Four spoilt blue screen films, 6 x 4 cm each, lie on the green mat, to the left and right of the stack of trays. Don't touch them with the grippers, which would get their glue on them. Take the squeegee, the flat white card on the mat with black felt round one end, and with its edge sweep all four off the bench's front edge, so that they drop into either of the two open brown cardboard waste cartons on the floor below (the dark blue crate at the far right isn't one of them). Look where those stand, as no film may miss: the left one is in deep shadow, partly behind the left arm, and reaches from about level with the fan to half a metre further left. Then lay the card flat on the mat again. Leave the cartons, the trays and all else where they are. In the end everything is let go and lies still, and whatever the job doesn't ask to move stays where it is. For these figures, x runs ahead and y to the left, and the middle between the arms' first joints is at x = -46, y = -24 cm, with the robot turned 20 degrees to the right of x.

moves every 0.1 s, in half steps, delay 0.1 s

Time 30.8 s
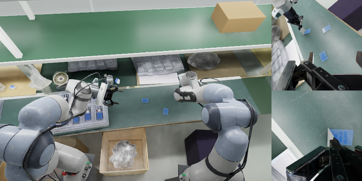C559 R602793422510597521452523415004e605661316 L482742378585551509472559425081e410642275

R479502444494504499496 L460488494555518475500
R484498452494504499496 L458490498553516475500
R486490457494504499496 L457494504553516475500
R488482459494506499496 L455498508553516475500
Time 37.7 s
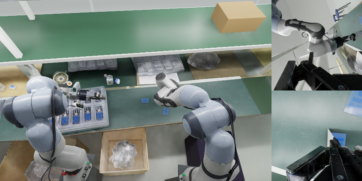C559 R577794407535593505408536485004e583662312 L455743378600500492503594534081e408649314

R390516474502478500496
R396516472502478500496
R418516478502484500496
R430516479502486500496
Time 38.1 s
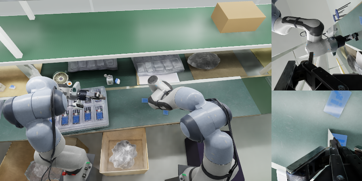C559 R564794403535593508410536476004e580662310 L455743378600500492503594534081e408649314

R439516482502488500496
R445516483502488502496
R453516486502490502496
R455514486502490502496
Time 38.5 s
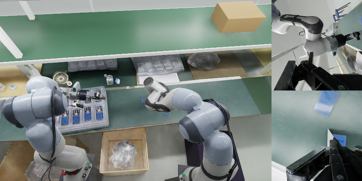C559 R556794401535593510411536471004e578662309 L455743378600500492503594534081e408649314

R455514486502490502496
R455514486502490502496
R455512486502490502496
R459512488502492502496
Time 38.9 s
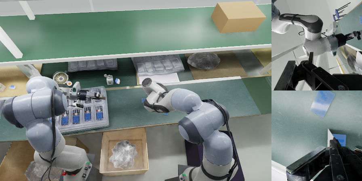C559 R553794400535593511412536469004e577662309 L455743378600500492503594534081e408649314

R461512488502492502496
R463510489502492502496
R467510489502494502496
R471510491502494502496
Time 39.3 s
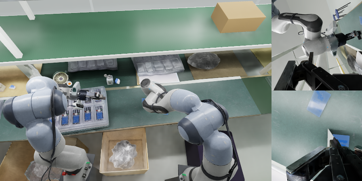C559 R551794399534593511413536467004e577662308 L455743378600500492503594534081e408649314

R476510494
R476510494
R476510494
R476510494
R480510494
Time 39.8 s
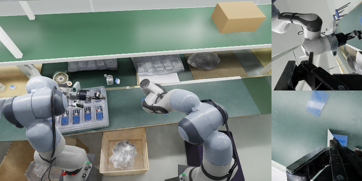C559 R550794399534593511413536467004e576662308 L455743378600500492503594534081e408649314

R484510497
R486510497
R488510497
R488510497
R488510497
R488510497
R488510497
R488510497
R488510497
R488510497
R488510497
R488506497
R488500497
R488486497
R486472497502498504496
R480454494501498510496
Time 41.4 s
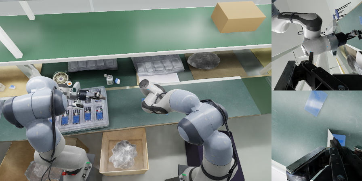C559 R548794398534593512413536466004e576662308 L455743378600500492503594534081e408649314

R482434494503500514496
R481420492502502524496
R479412488499500532496
R472416479498498542496
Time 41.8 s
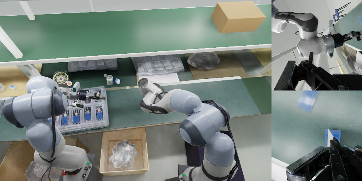C559 R542788398528595513411531467004e578660306 L455743378600500492503594534081e408649314

R468424473498496546496
R463432468499496550496
R459438466501496552496
R455440464501496554496
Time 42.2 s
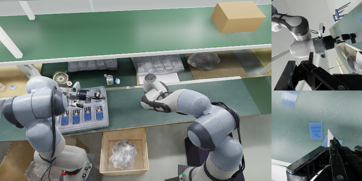C559 R534780396508599511406511467004e583655302 L455743378600500492503594534081e408649314

R455440466501496554496
R457440466503496553496
R459438470505496551496
R461440470505496551496
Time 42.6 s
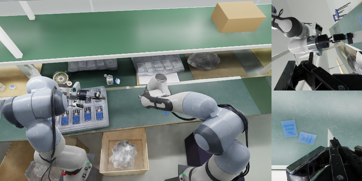C559 R521773391475596509408479467004e588651297 L455743378600500492503594534081e408649314

R460440472505498551496
R462440474505498551496
R462438476506498549496
R462438478508498549496
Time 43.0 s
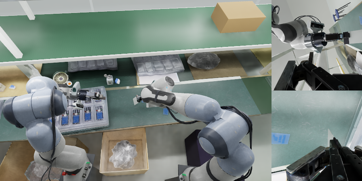C559 R511767386451587508416456467004e590650295 L455743378600500492503594534081e408649314

R458438476506498549496
R456438472505498551496
R456436474505498551496
R456434476505498553497
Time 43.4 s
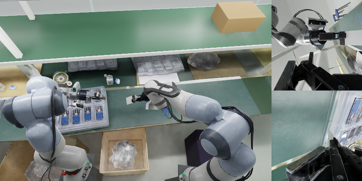C559 R499760382427568508433433468004e591649294 L455743378600500492503594534081e408649314

R456434478505498553496
R456436480505498553497
R453440482507500553496
R451448487507500551496
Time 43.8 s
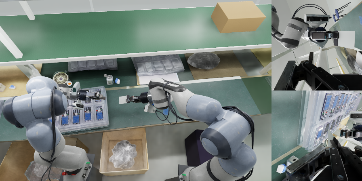C559 R490753378413549507452418468004e592649294 L455743378600500492503594534081e408649314

R446458493505502551497
R444470503506502549497
R443478511506502547496
R444484521506502539496
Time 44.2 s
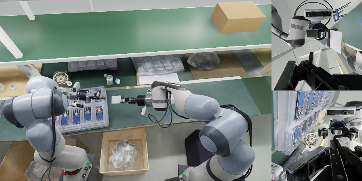C559 R480745374403524507475409468004e591650297 L455743378600500492503594534081e408649314

R449486529505504533496
R459488532506504525496
R467488533506504519497
R473488530507506513497
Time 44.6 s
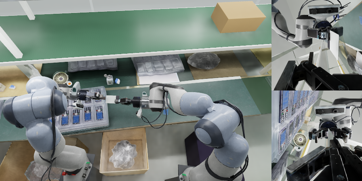C559 R470744373400507506492405469004e589655305 L455743378600500492503594534081e408649314

R477488528507506511496
R482488524507506509497
R484490523507504507497
R484492523508504505496
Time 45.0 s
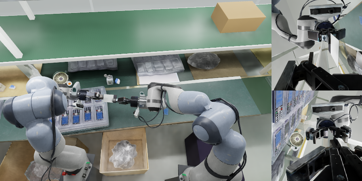C559 R467744374400503506495405470004e588658308 L455743378600500492503594534081e408649314

R486494523508504505497
R488494521508504505496
R490496521508506503497
R494496522508506503497
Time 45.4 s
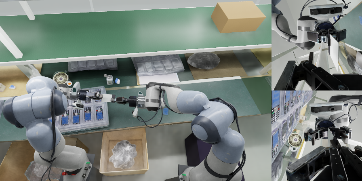C559 R464743374400502506497405470004e587659309 L455743378600500492503594534081e408649314

R498498520508506503496
R502498520508506501497
R502498520508506501497
R504496520508506501497
R504496520508506501496
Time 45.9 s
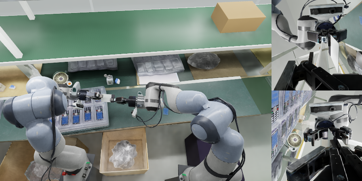C559 R463743374400501506497405469004e587659310 L455743378600500492503594534081e408649314

R502498518506504501497
R503502514
R505504511
R505504509
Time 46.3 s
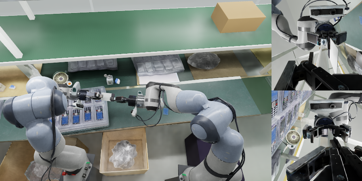C559 R463743376400500508498406467004e587659310 L455743378600500492503594534081e408649314

R504502504
hold
hold
hold
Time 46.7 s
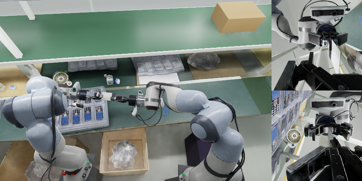C559 R464743377400500508497406467004e587660311 L455743378600500492503594534081e408649314

hold
L500500500500502500460
L500500500500502500460
L500500500500502500460
L500500500500502500460
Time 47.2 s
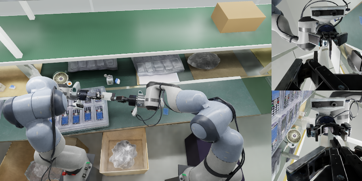C559 R464743377400500508497406467004e587660311 L455743378600500492503594534059e408649314

L498500500500500500460
L498500500500500500460
L498500500500500500474
L498500500500500500488
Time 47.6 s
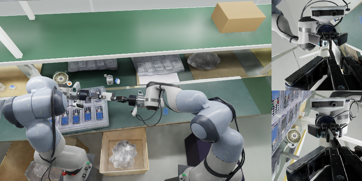C559 R464743377400500508497406466004e587660311 L455743378600500492503594534007e408649314

R502502498
R502502498
R502502498
R502502498
R502502498
R502502498
R502502498
R502502498500500500540
R502502498500500500540
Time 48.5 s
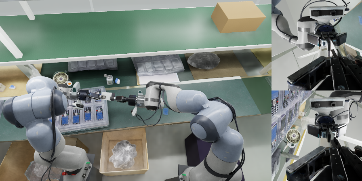C559 R463743377400500508497406466004e587660311 L455743378600500492502594534002e408649314

R510502497500500500540 L498498498
R516500495500500500540 L496502500
R537496495500500500540 L492506503
R557492495502500500540 L488506503
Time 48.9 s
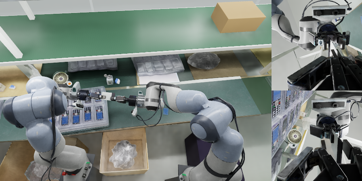C559 R464744377400501509496406467045e587659310 L455742377600499492504594534002e408649314

R581484489502502496529 L487506505497498506498
R600476483503500494516 L487506507495496508498
R595470475505498494505 L489506507495494508498
R597464469503498492500 L497508510491492511498
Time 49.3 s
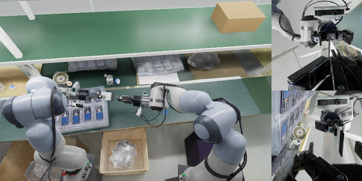C559 R472746379401503511493406468079e590658309 L455742378600499492504594534002e408649314

R598462465501500488500 L505508511489488515498
R602462461501500486500 L511506511486486517498
R580464465501500488500 L513498509489486515498
R584464464499502486500 L525494510489482515498
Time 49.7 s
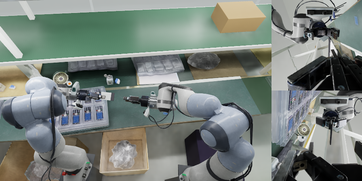C559 R485744377401509514487406467079e594652300 L454744379600503494499595531002e408649313

R586466464500502482500 L533492513486478517498
R596468465500504478500 L539494514482476518498
R581468469500504480500 L533492509484480517498
R585464470500506480500 L535492509484478517498
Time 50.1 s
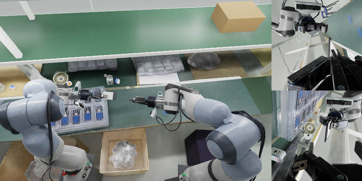C559 R498741375403518517477408468079e596646287 L458745381599512501488596525002e408646306

R588464466500506476500 L537492513484474519498
R598464465500508474500 L541496516482472520498
R581466469502506478500 L535492511484476517498
R583464468502506478500 L535490509484476517498
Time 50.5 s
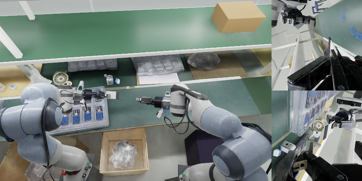C559 R510739373407529522465411470079e598643274 L463746383597521508478596518002e409643298

R588466466500506478500 L533492511484474517498
R595466467500508474500 L537496513482472518498
R579466471500508480500 L531494509485476515498
R581464469502508480500 L531492509484476517498
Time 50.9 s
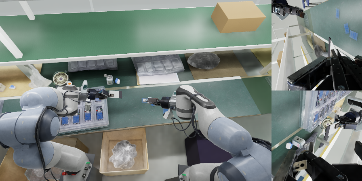C559 R522736370412540526454416471079e599642260 L469747384594530515468594509002e409642290

R586466466500508478500 L531492511484474517498
R595466467500508474500 L535494513482472518498
R579468471502508480500 L529492509485476515498
R579466469502508480500 L529492509485476515498
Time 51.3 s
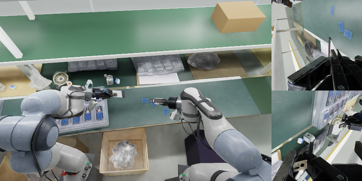C559 R532734368418549529444421474079e600643249 L473748386590539520460592501002e410642285

R583470468500508478500 L527492511484474517498
R593470466500510474500 L531494513484472519498
R577470471502508480500 L527490511487476515498
R579470469502510480500 L531486515489476513498
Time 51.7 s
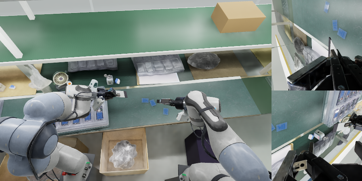C559 R544731366425558533434428477079e600646237 L478749387584549524452587490002e411641282

R583472468500510478500 L532486521487474515498
R593472466500510474500 L536486525486472517498
R577472469500508480500 L534484523489476513498
R578472465500508480500 L536486521489476513498
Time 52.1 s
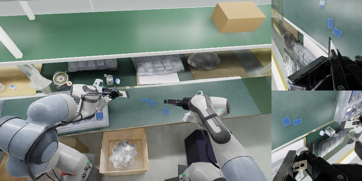C559 R558728365436567538424438481079e598651226 L483750388576559528445581479002e413641280

R580474461498506480500 L534490523487474515498
R590474460498508476500 L536496525484474519498
R574476465498506482500 L532498525486478517498
R574474463498508480500 L536502527486478517498
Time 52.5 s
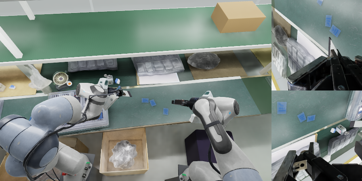C559 R569725363445573541417446484079e595655220 L487749389569565531442576470002e414641279

R578476461498508478500 L537508532486478519498
R590474460496510476500 L543512534484476521498
R574478463498508480500e449544463 L539510534487478515498
R576476463498508480500e447544467 L543512536487478515498
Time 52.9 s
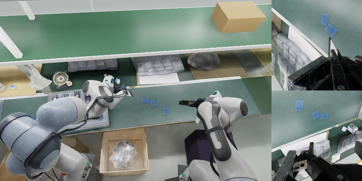C559 R582722361457579544410457489079e589660215 L492749389558575532438566458002e417642280

R580476461496508478500 L543514538489478515498
R590476462496510474500 L546514540486476517498
R574476465496508480500 L541510540491478513498
R573472467496510478500 L540514544491478511498
